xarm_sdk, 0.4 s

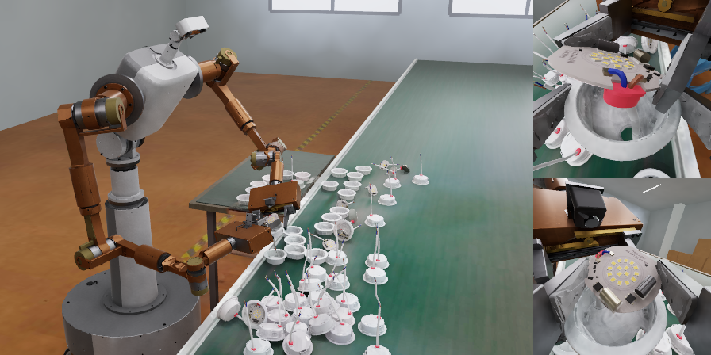R 473 -240 179, 43 90 12, 88 -44 19, 48. L 475 -226 155, 24 -84 -48, -96 -12 -26, 71. Camera 991 -1671 874, -33 88 -34, 94 35 0
right.set_servo_cartesian([472.7, -240.4, 179.3, 57.1, -77.1, -173.1])
right.set_gripper_position(483)
left.set_servo_cartesian([475.1, -226.4, 155.4, -152.1, -56.8, -106.6])
left.set_gripper_position(719)

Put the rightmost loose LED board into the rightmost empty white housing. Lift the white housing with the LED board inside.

right.set_servo_cartesian([474.3, -241.2, 174.1, 53.2, -77.1, -169.4])
right.set_gripper_position(634)
left.set_servo_cartesian([479.4, -222.7, 153.1, -152.2, -56.9, -106.4])
left.set_gripper_position(698)
